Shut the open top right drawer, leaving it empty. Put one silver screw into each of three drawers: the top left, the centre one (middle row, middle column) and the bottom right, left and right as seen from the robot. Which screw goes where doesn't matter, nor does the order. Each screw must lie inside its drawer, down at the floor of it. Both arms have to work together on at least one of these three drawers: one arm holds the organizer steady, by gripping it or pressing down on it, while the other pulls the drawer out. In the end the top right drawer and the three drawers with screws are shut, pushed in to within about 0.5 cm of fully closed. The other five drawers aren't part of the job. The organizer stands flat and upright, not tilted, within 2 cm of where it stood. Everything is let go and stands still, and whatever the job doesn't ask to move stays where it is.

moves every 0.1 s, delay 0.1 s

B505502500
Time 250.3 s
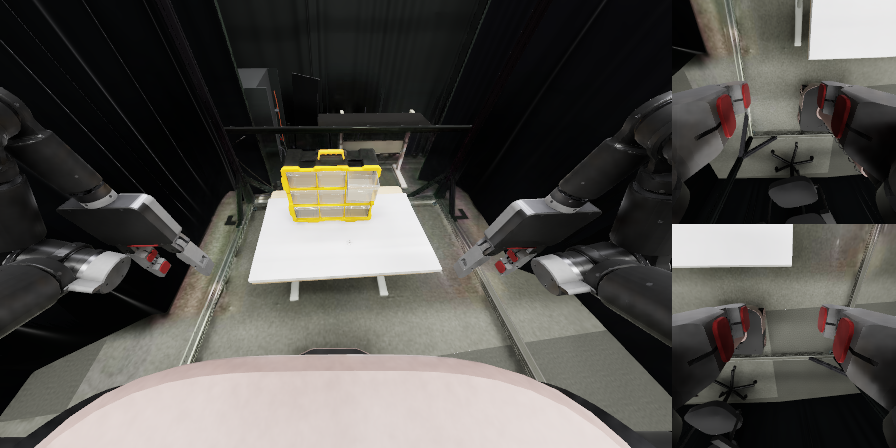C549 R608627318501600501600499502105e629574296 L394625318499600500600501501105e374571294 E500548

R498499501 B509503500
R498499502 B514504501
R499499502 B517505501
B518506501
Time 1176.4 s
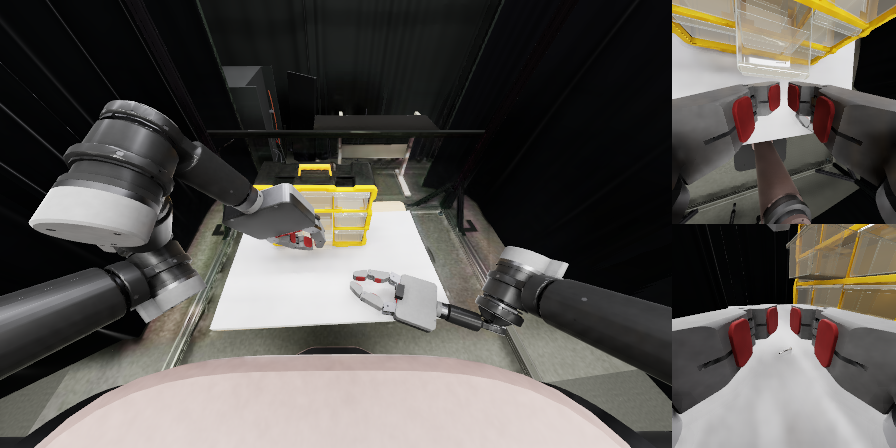C548 R517652320406504535535501594024e585594282 L486613332532590531594467500019e420569297 E500548

hold
L500507500
L499513501
L499515501
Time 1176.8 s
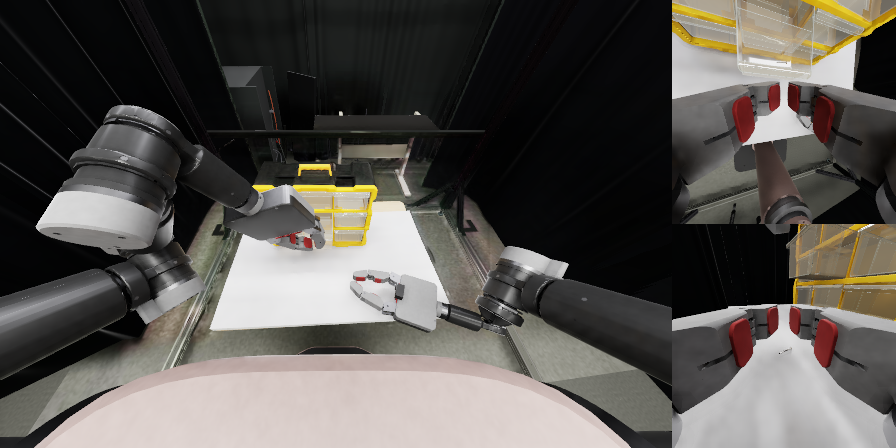C548 R517652320406504535535501594023e585594282 L486615332531590531594467500019e419570297 E500548

L499512500
L499512501
L499514502
L499515502
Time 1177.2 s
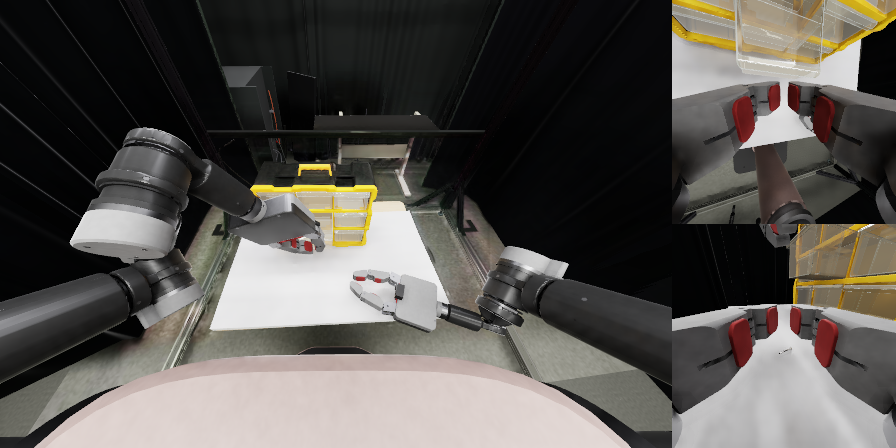C548 R517652320406504535535501594024e585594282 L486620333531590531594467500019e417574296 E500548

L499511501
L499506505
L500504510
L500502513e502502499
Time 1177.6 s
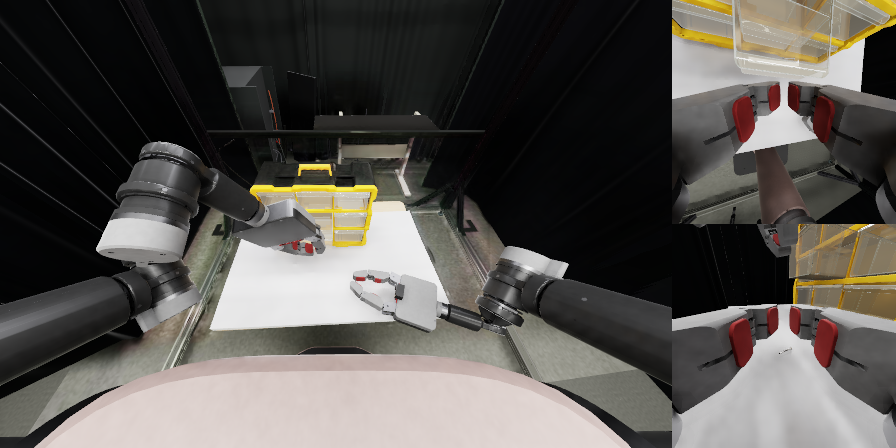C548 R517652320406504535535501594024e585594282 L486624334532590531594467500019e416577296 E500548

L499501514e503501499
L500500511
L500500511
L500500513
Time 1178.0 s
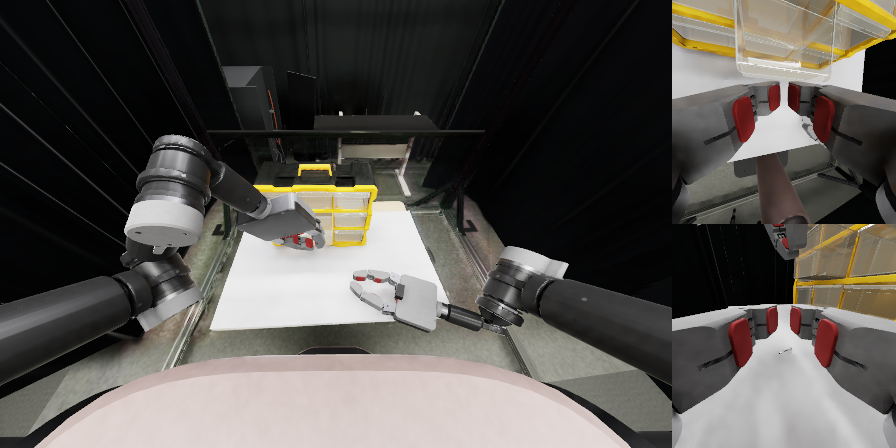C548 R517652320406504535535501594024e585594282 L485624340531590531594467500019e416576296 E500548

L499500514
L499500514
L499501513
L499501512
